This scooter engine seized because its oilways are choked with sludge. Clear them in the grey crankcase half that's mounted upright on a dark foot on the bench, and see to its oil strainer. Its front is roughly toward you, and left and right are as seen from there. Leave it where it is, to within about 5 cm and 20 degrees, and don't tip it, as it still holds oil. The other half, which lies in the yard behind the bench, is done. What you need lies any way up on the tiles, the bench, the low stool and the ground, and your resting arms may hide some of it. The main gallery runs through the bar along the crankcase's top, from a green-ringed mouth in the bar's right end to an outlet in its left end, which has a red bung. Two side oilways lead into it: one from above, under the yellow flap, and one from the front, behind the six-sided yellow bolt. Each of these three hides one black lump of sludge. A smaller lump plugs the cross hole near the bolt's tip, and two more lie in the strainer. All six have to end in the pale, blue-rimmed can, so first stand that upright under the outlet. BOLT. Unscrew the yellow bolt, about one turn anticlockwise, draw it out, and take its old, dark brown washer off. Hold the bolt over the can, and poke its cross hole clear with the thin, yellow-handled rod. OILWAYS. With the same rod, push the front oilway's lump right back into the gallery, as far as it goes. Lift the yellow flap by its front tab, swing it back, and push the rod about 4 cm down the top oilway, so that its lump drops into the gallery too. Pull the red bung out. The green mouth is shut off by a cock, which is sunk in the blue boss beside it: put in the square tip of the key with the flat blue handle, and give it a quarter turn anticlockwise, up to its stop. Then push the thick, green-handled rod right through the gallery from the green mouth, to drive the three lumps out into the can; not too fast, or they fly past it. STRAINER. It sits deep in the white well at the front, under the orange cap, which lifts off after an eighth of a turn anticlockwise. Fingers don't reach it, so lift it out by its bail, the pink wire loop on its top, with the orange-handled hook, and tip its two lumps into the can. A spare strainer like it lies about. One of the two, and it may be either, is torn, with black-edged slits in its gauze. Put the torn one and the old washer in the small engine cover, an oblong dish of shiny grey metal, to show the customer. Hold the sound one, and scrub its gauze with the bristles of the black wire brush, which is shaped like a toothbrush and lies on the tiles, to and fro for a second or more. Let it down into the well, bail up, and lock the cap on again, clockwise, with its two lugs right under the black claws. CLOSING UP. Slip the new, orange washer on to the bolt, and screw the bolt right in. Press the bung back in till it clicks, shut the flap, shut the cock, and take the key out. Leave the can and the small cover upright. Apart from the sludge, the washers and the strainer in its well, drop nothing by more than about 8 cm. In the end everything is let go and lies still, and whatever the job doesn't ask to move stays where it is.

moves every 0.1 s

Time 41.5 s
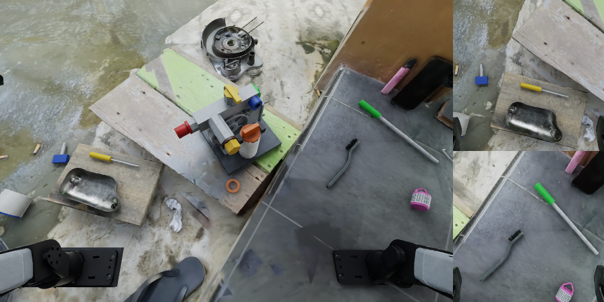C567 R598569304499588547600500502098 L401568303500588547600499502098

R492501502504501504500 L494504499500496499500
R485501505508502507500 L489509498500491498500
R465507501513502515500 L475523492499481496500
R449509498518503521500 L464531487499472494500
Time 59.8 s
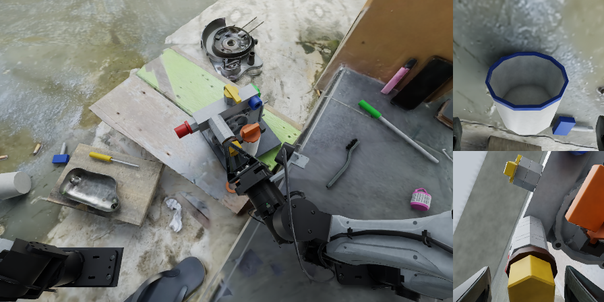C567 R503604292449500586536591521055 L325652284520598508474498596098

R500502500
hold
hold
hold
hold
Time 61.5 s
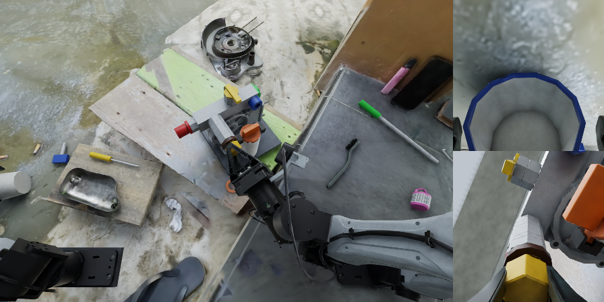C567 R503605292448501586537591521028 L326665285519598508474497597098

L505511499
L504510499
L504509499
L505508499
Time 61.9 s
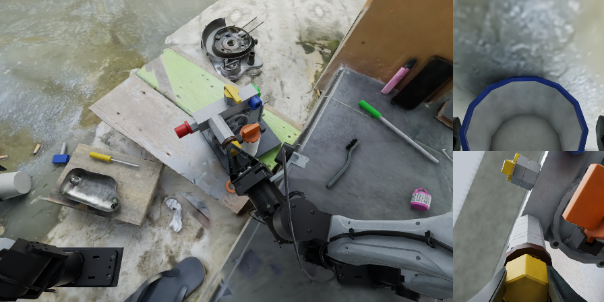C567 R503605292448501586537591521028 L326666285519598509474497597098

L505507499
L505507499
L505507498
L504506498
L502503498
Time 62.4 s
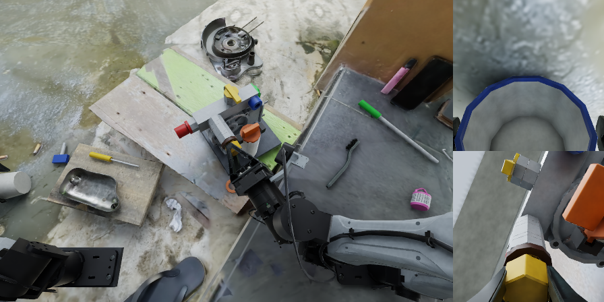C567 R503605292448501586537591521028 L327668285520598508474498597098

hold
hold
hold
R500500500512500480490 L500499500500500499460
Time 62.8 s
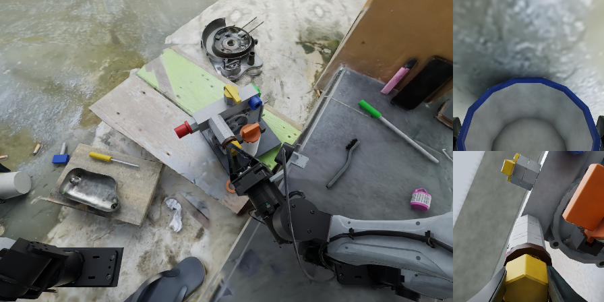C567 R503605292448501586538590521028 L327668285520598507474499597089

R500500500523500461490 L500499500500500499460
R500500499533500445490 L500499500500500499460
R501500499538500436490 L500499500500500499460
R501500499541500432490 L500499500500500499460
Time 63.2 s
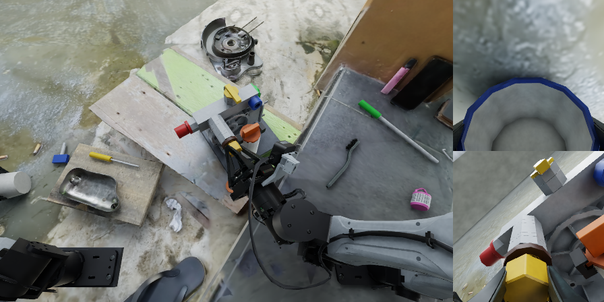C567 R503605292449502586573554542028 L327668285520598507474499597080

R501500499542500430490
R501500499542500429490
R501500499542500429490
R501500499543500428490
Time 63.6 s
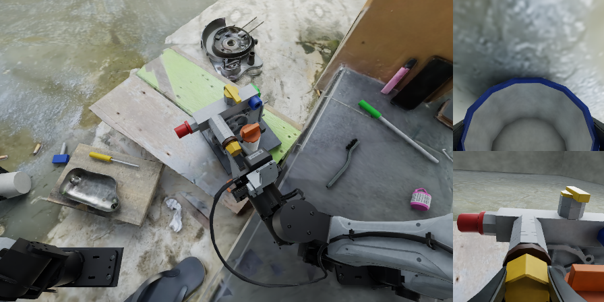C567 R503605292449502586584480550028 L327668285520598506474499597080

R501500499543500428490
R501500499543499428490
R501499499543499429490
R500499498542499429490
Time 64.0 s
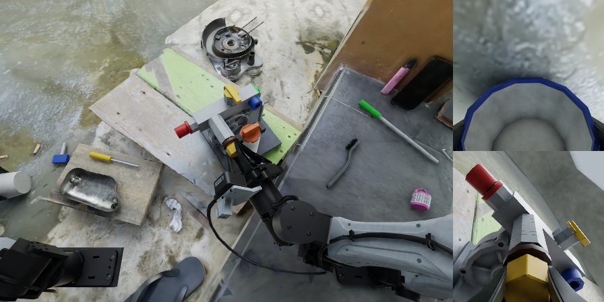C567 R503605291449502586553422533028 L327668285520598506474499597080

R500499498542499429490
R500499498542499429490
R500499498542499429490
R500499498531499449490
